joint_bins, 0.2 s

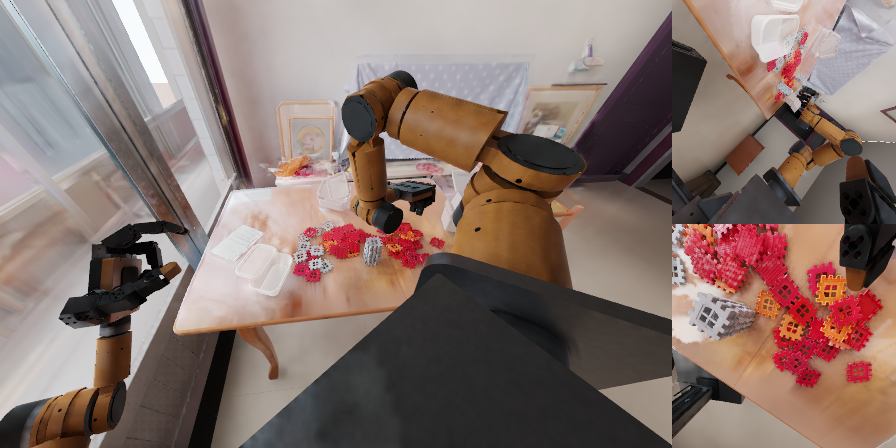R joints 7 75 85 104 98 -70 -10, 464 -695 116, -5 3 -100, 60 80 -1, 69, tips -95 -71 152, -117 -140 152, -92 -160 152, -37 -90 42, -19 -109 35. L joints -90 -102 -95 94 21 41 89, 523 41 328, -39 -92 2, 92 -39 10, 69, tips -93 70 152, -117 143 154, -92 160 151, -37 91 42, -18 109 35. Torso joints 470. Base. Head -38 42. Camera 79 -39 679, 59 -46 -66, -61 -79 0

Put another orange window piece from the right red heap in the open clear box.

117 120 130 117 126 124 137 115 128 128 128 128 128 128 128 128 128 128 128 128 128 128 128 128 128 128 128 128 128 128 115 128 128 128 128 128 128 128 128 128 128 128 128 128 128 128 128 128 128 128 128 128
